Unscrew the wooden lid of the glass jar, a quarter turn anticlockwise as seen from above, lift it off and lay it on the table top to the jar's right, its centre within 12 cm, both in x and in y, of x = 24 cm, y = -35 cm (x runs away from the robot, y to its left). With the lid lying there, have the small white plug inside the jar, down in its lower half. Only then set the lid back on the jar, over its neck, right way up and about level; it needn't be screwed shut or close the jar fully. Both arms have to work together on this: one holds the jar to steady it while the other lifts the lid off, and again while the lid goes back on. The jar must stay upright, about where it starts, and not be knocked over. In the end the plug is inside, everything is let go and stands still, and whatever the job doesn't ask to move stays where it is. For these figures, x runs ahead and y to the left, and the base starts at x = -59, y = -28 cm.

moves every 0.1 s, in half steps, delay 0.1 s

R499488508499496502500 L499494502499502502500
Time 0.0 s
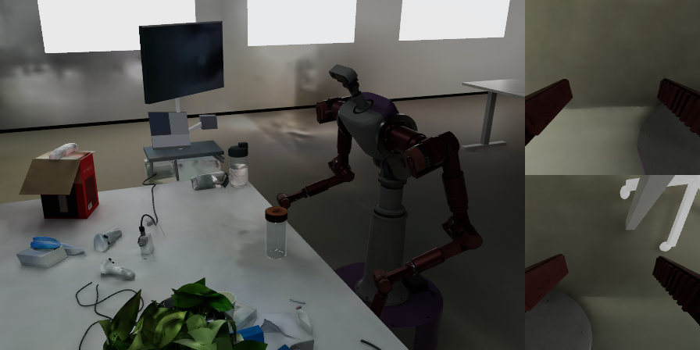C520 R506824816469594488469502595092e610722859 L592829636473596490469501595092e693714663 E500540

R495470509498492506500 L499486504
R495440528496486507500 L498476508501504504500
R496414545495478509500 L494468511502508507500
R495392561494474511500 L495456515501512511500
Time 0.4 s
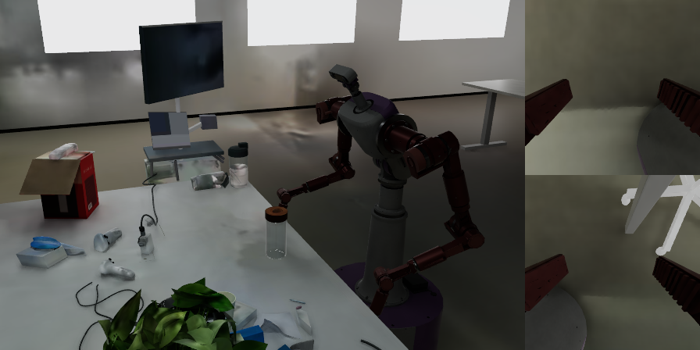C520 R506815821467593483461503592092e612718868 L592825637470595490471501596092e695713663 E500540

R497382566494470513500 L492444516500514513500
R498378571494470513500 L493434521499516515500
R498376571494470513500 L490426524501516517500
R497374566494470513500 L490426524501516515500
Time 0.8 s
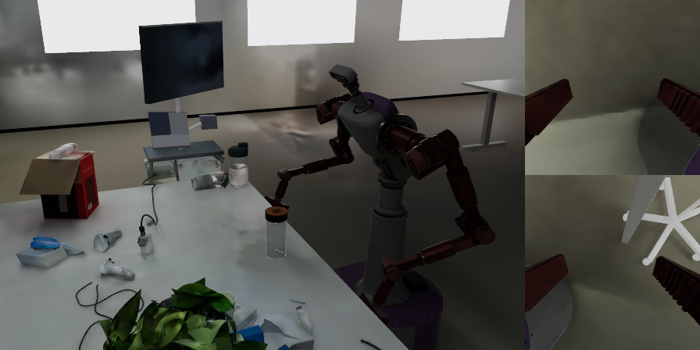C520 R506790835465589471442503582092e614704893 L589812641459591494482498598092e703707660 E500540

R498374563494470511500 L490426524501518515500
R499370554495470509500 L490424524501518517500
R500366546495472509500 L492426525499518516500
R499366535495474509500 L490428524499518516500
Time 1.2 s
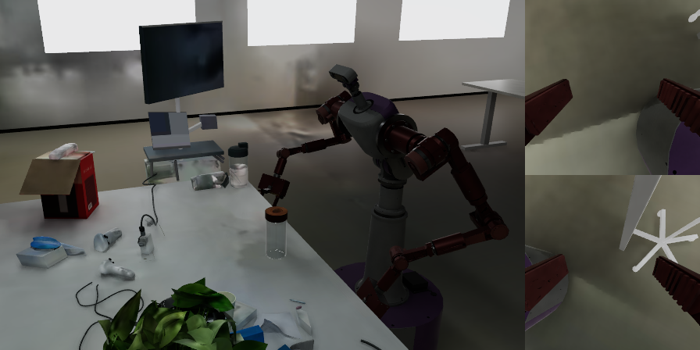C520 R505763848466585460426502567092e613683913 L586796646447585501495496600092e712700655 E500540

R501362528496474507500 L489424526501518517500
R503362518496476505500 L492426525501516515500
R503360509497478503500 L490426524501516515500
R503360499499480502500 L490426524501518517500
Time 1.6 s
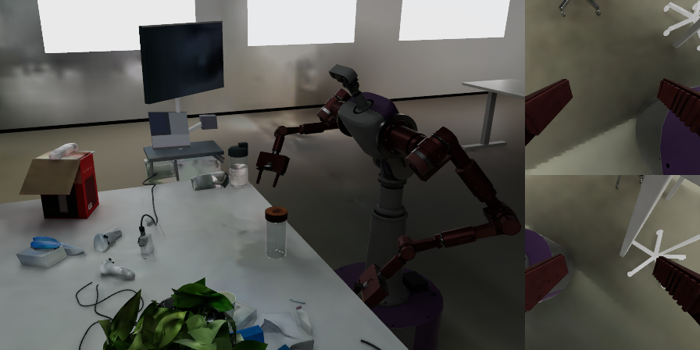C520 R505734854472583451415501552092e612666923 L584780651438578508508496600092e718692647 E500540

R501360492499480502500 L490426524501518517500
R500358487499480504500 L492424525501518517500
R498360487499482504500 L492426525503518516500
R501360477501484503500 L492426525505518516500e503454425
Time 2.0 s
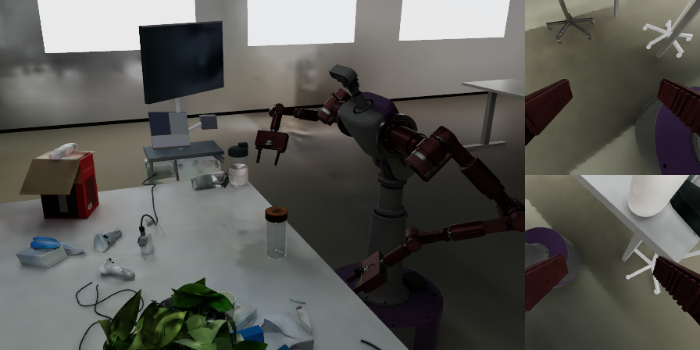C520 R506704853479582447408501539092e604660926 L581764657429569518522497598092e722683637 E500540

R502362469502484501500 L490424524505518518500
R505372445503492499500 L491426527505518518500
R509386423504500495500 L492428525505518516500
R513414397507510492500 L494424525507520517500e463432376
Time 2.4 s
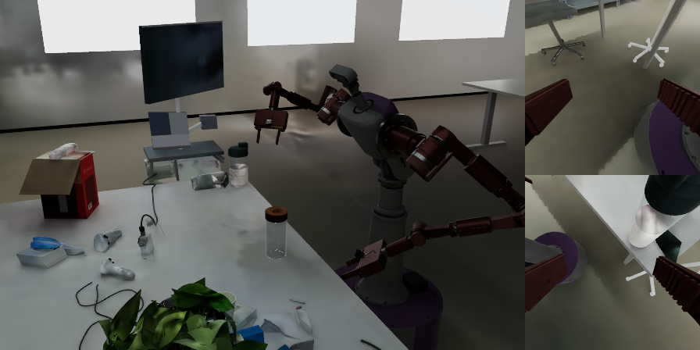C520 R507676844484584447406503534092e587649930 L579748662424558530534496594092e721673622 E500540

R515440377509520490500 L495424528502524520500
R517468365512526489500 L492426525505520518500
R519490359512530489500 L492426525506520519500
R520502359512530489500 L493424523508520520500
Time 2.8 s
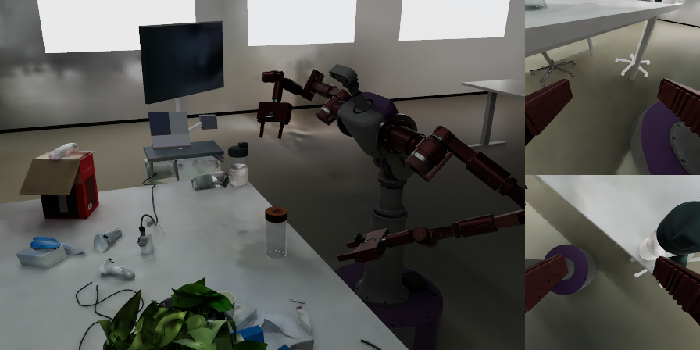C520 R511665819483589457415509552092e563624927 L577732669423545545549496587092e715663604 E500540

R519506363514532488500 L490426524509518518500
R519504363514532488500 L481428525509518518500
R523508358513532487500 L474428527506518519500
R523508358513532487500 L462436528508516515500
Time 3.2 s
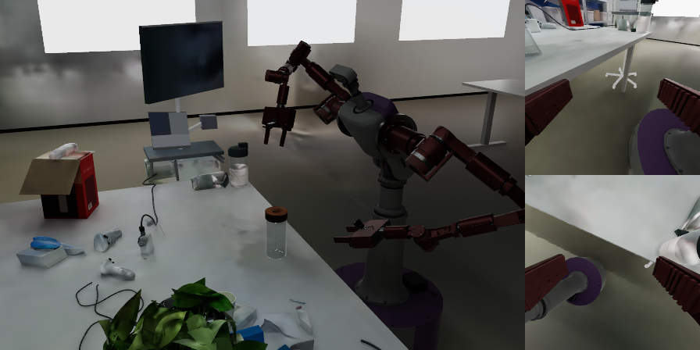C520 R514665790482594470434511574092e540584901 L575716675425531559561497579092e712663601 E500540

R523508358513532487500 L450442530506516514500
R520508361511534487500 L440456529505516512500
R525510359511534485500 L430466528503514509500
R524508363511532487500 L424476526502510507500
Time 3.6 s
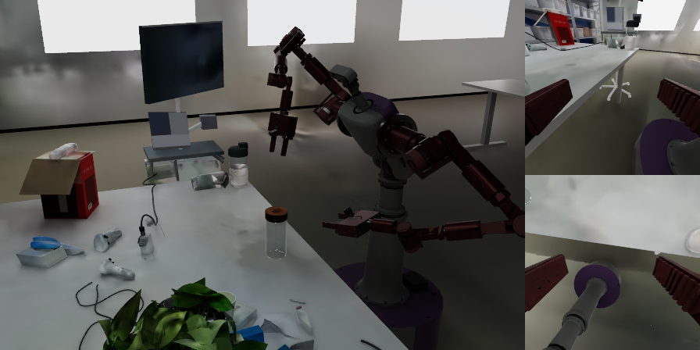C520 R518665759485597482458510590092e527565860 L565705682431521569570498571092e700671594 E500540

R525508361511534487500 L422484525501510504500
R525508361511534485500 L427488523501508504500
R525510361511534485500 L431488519500506506500
R521510377511530487500 L444490517499506504500
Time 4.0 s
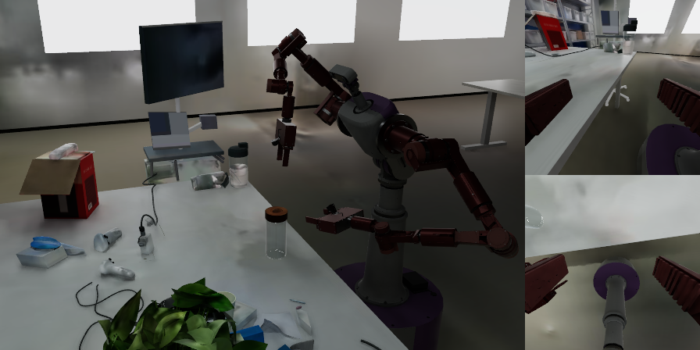C520 R522666730492599493485506599092e525564823 L550704688435519574575499566092e679679586 E500540

R520510393508526488500 L455490515
R514508425505518491500 L468492506499502502500e466518501
R510506451504512495500 L480494504e481518506
R502502475 L491494503
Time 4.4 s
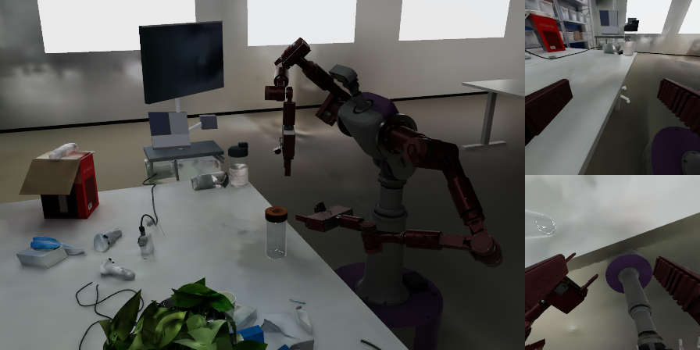C520 R526667710499600500503500600092e527572799 L542703690437519575577499564092e668682584 E500540

R502504494e495510496 L496496499
hold
hold
L498496499
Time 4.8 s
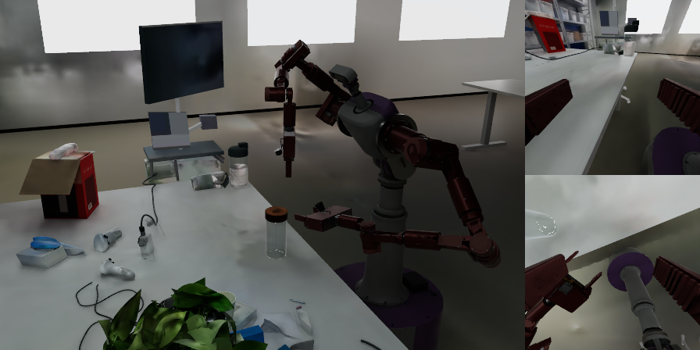C520 R526667708500600500505500600092e527574796 L542703690437519575577499564092e668683585 E500540

L498496499
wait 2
B505501504
B510502509
B514503514
B518504516
B519505518
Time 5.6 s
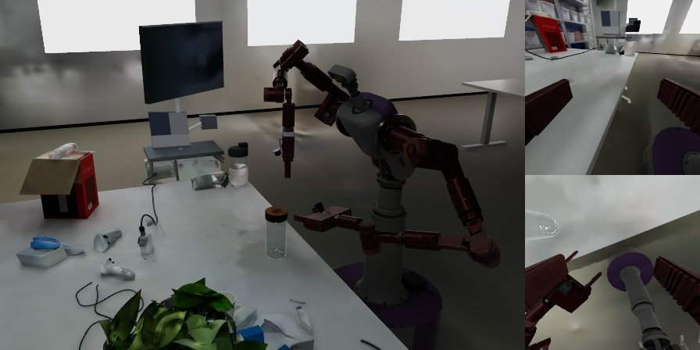C520 R525667707500600501503499600092e525574795 L541703688436519575576499565092e668683584 E500540

B519505519
B519505519
B519505519
B519505519
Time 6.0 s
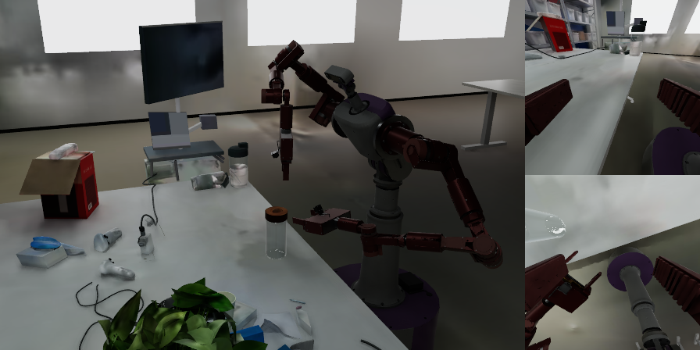C520 R523667700500600501500499600092e519574788 L539703682434519572574499568092e670683583 E500540

B519505519
B519505519
B519505519
B519505519
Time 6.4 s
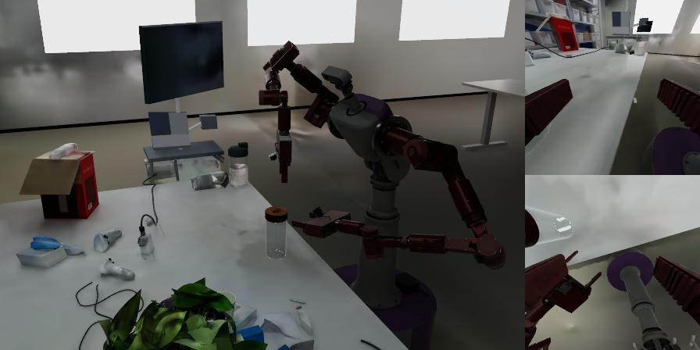C520 R521667693500600501496499600092e514574781 L538703676431519570571499570092e672683581 E500540

B520505519
B520505519
B520505519
B520505519
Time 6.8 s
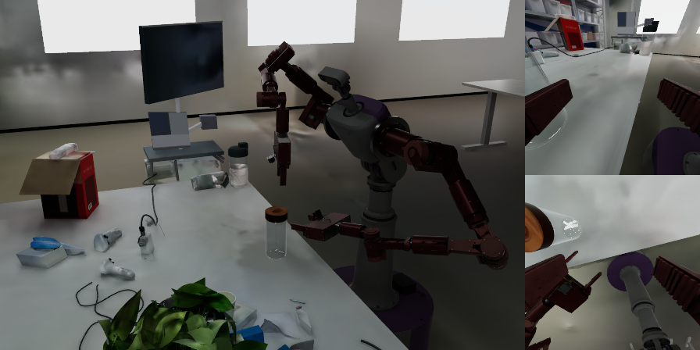C520 R519667686500600501493499600092e509574774 L536703670429519567569499573092e674683580 E500540

B519505519
B519505519
B519505519
B519505519
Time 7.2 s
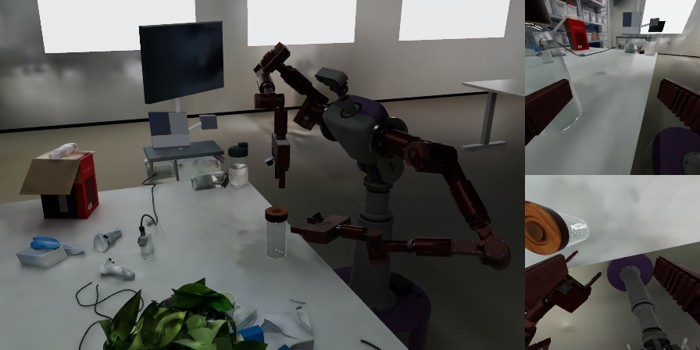C520 R517667679500600501489499599092e504574766 L535703664426519565566499575092e676683579 E500540

B519505519
B519505519
B520505519
B520505519
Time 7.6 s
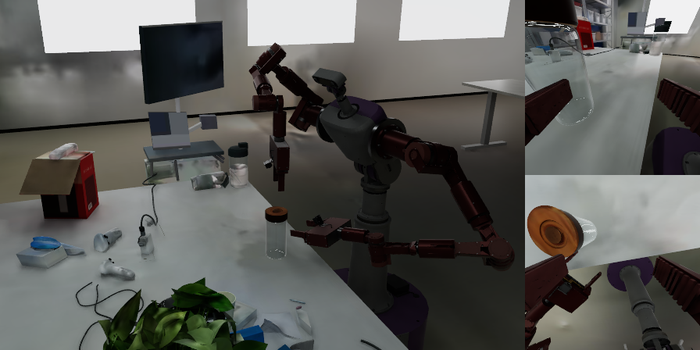C520 R516667672500600501485499599092e499574759 L534703657424519562563499578092e678683578 E500540

B520505519
B520505519
B519505519
B519505519
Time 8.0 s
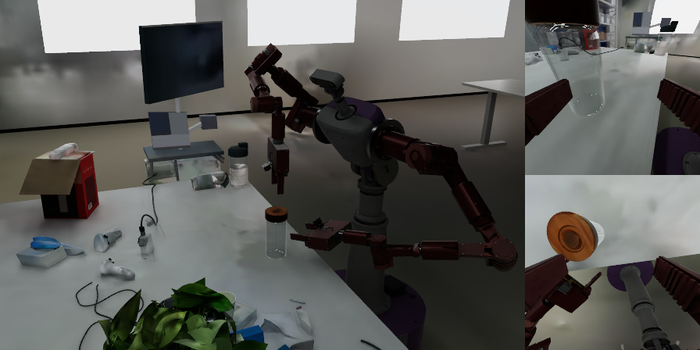C520 R514667665500600501482499598092e495574751 L533703651422519559560499580092e680683576 E500540

B519505519
B519505519
B519505519
B520504519
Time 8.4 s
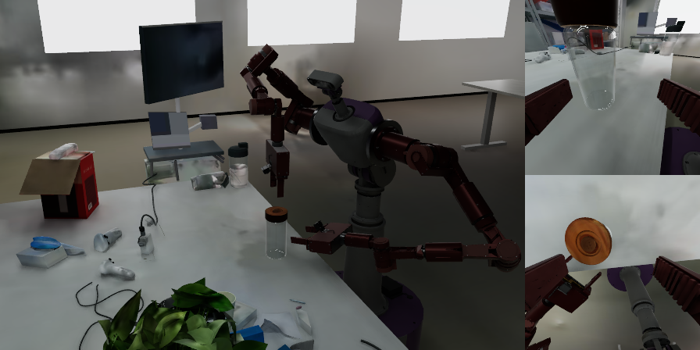C520 R513667658500600501478499598092e491574743 L533703644420519556557499582092e682683575 E500540

B520504519
B520504519
B515504514
B510503509
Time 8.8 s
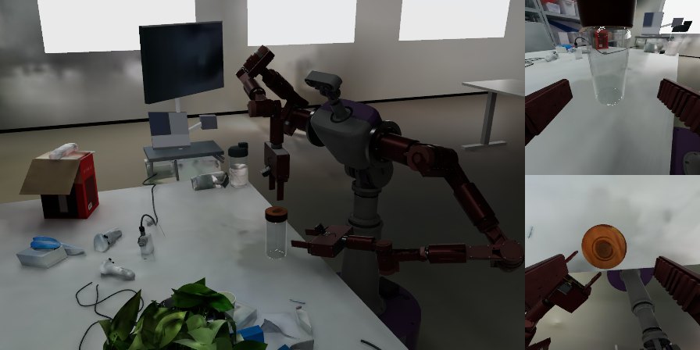C520 R513667651500600501475499597092e487574736 L533703638418519554554499584092e684683575 E500540

B505502505
hold
hold
hold
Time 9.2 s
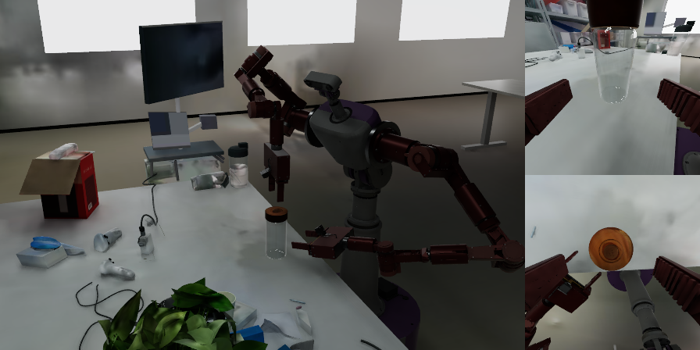C520 R513667649500600501474499597092e486574733 L533703636417519553554499584092e685683574 E500540

hold
R501514498 L487502508
R503530500 L475502517
R504534501 L456502530500502503500
R504534501 L440504538e423528484
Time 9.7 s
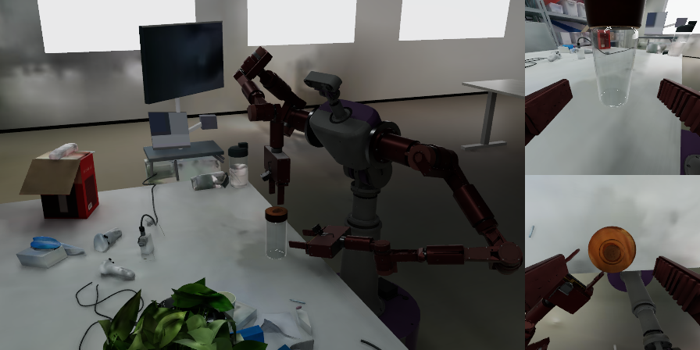C520 R513671649500600500474500596092e485575732 L529703639417518553553499585092e680685573 E500540

R502520501e482524494 L443500535
R500506500e480522497 L453496527
L456498527
L456498527
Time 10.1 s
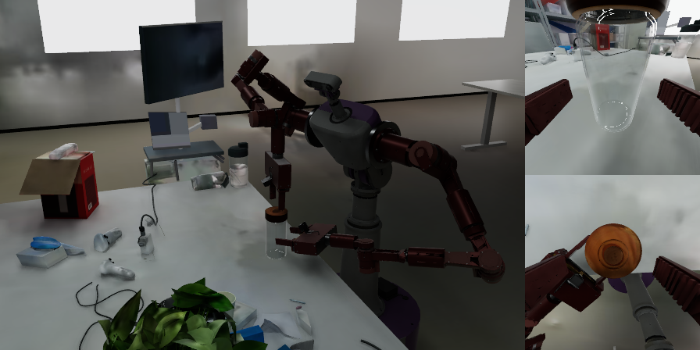C520 R514675648500600500473500596092e483579731 L518704645417518553554499584092e666688569 E500540

L464496523
L470496518
Re488512499 L483498510500500500468
Re490512500 L495498504500500500468
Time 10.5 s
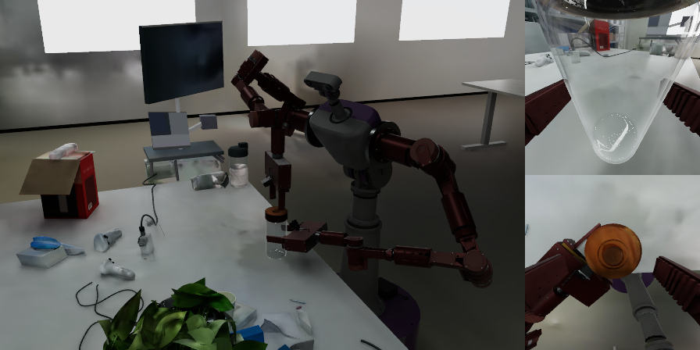C520 R514675648500600500473500596092e483579731 L512704649417518553554500584092e656688566 E500540

L500500500500500500486
L500500500500500500486
L500500500500500500486
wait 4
R499514502
R498530503
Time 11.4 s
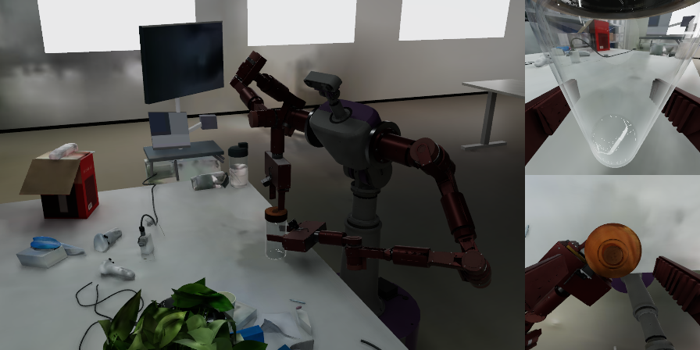C520 R513675648500600500474500596092e481581731 L511703650417518553554500584076e654687565 E500540

R498542503
R498550503
R499544502e481534491
R500536500e481534491
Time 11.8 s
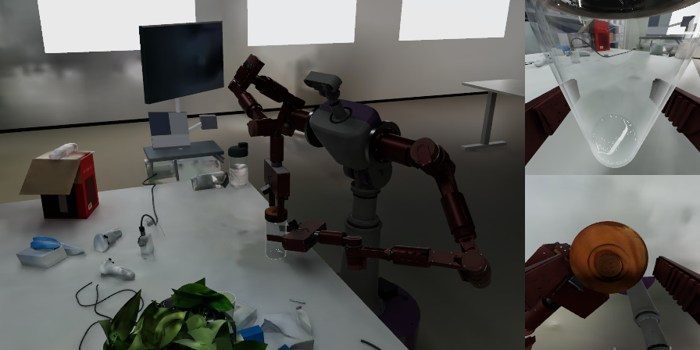C520 R513684649500600500474500596092e479584730 L511703650417518553554500584076e654687565 E500540

R503518500500498500472
R502504501500500500472
R500500500500500500485
R500500500500500500485
